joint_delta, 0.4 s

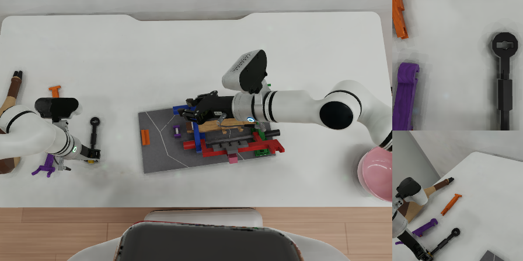R joints 40 85 -136 -90 93 31 -11, 345 29 203, 20 76 -62, 75 -52 -41, 30. L joints -37 -77 156 75 105 51 -217, 259 313 19, -5 0 -100, -3 -100 0, 20. Camera 145 3 861, 22 1 -98, -2 -100 -2

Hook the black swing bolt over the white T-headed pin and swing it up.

R438571550564578497284499 L500500500500500500500480
